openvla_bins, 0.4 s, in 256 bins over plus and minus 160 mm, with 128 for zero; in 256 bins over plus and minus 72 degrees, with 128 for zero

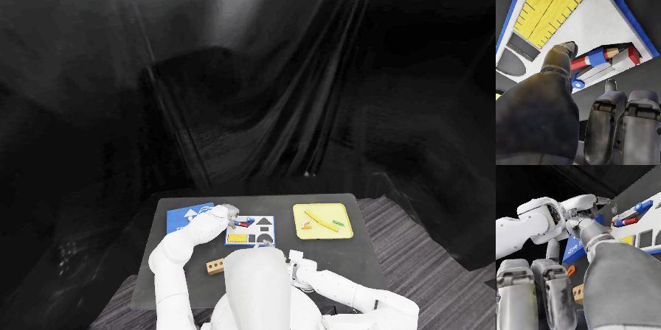R 58 342 1050, -45 -79 43, 87 -27 41, 23, tips -44 -81 197, -42 -109 196, -22 -77 99, -3 -78 93, 16 -85 82. L -75 308 1300, 6 66 74, 6 -75 66, 58, tips -56 59 200, -55 127 199, -28 75 100, -8 77 94, 9 86 86. Camera 1231, -3 -66 -75

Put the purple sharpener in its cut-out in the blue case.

128 128 128 128 128 128 68 128 128 128 128 128 128 128 128 128 128 128 128 128 128 128 68 173 89 131 123 104 161 128 128 128 128 128 128 128 128 128 128 128 128 128 128 128
